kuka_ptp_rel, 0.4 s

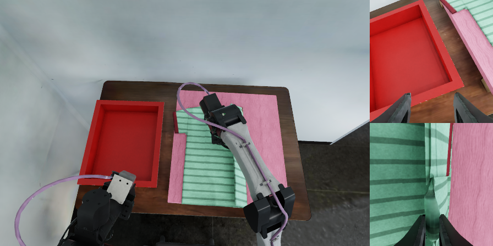R joints 26 127 126 -86 24 22, 424 -120 179, 22 -35 -91, 1 -93 36, 12. L joints -11 37 47 -51 0 10, 220 208 245, 75 -14 -65, -29 -95 -14, 39. Camera 101 24 951, 43 3 -90, 7 -100 0

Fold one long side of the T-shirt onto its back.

R: PTP_REL {A1 1.46, A2 2.33, A3 -0.30, A4 0.12, A5 2.75, A6 1.97}
R: GRIP(0.0)
L: GRIP(40.4)
